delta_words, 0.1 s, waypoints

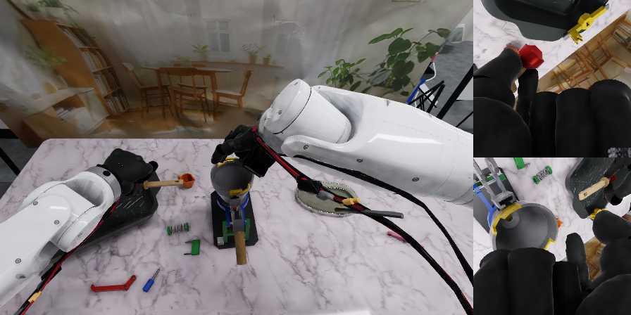R -36 398 369, -91 41 -9, -25 -71 -66, 22, tips -16 -132 185, -1 -165 193, -24 -135 99, -2 -129 88, 10 -129 84. L -235 524 388, 16 98 13, 1 -13 99, 7, tips -5 149 192, 4 155 179, -23 135 90, -9 132 79, 7 126 76. Camera 705, 0 73 68, 100 -1 0

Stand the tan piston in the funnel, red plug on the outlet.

R down 2 tipaway 0 close 2r500500500 L right 36 up 34 near 9 tipaway 1 cw 1 tipright 1 close 7t500500500
